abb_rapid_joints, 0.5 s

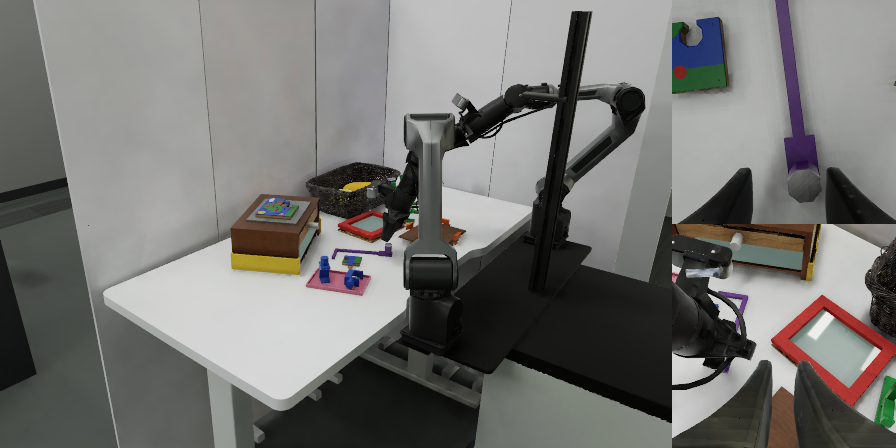R joints 27 52 -40 22 30 -27, 240 -146 269, 63 53 -57, 65 -76 0, 12. L joints -55 117 -81 24 59 -87, 288 17 65, 30 16 -94, 37 -93 -4, 33. Camera -441 1112 636, 59 -71 -38, -77 -64 1
T_ROB_R: MoveAbsJ [27.3,52.4,-39.7,22.4,29.6,-27.4], vmax, fine, tool0;
T_ROB_R: g_MoveTo 12.2;
T_ROB_L: MoveAbsJ [-55.3,117.5,-80.5,24.1,58.5,-86.7], vmax, fine, tool0;
T_ROB_L: g_MoveTo 32.9;

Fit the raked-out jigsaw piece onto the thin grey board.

T_ROB_R: g_MoveTo 11.9;
T_ROB_L: MoveAbsJ [-48.5,110.9,-76.5,8.6,56.5,-50.9], vmax, fine, tool0;
T_ROB_L: g_MoveTo 33.9;
